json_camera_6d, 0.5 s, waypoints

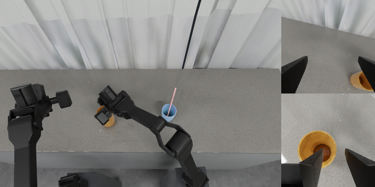R -159 70 919, -40 6 91, 67 -66 34, 36. L -369 19 731, -19 -31 93, 96 -25 11, 86. Camera 999, -2 -48 -88
{"right": {"position": [-0.159, 0.070, 0.919], "rotation": [-0.620, -0.751, -0.226, 0.672, -0.658, 0.341], "gripper": 0.036}, "left": {"position": [-0.369, 0.019, 0.731], "rotation": [-0.202, -0.918, -0.342, 0.961, -0.253, 0.109], "gripper": 0.086}}

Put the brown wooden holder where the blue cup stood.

{"right": {"position": [-0.146, 0.069, 0.892], "rotation": [-0.620, -0.751, -0.228, 0.672, -0.658, 0.341], "gripper": 0.086}, "left": {"position": [-0.369, 0.019, 0.731], "rotation": [-0.202, -0.918, -0.342, 0.961, -0.253, 0.109], "gripper": 0.086}}
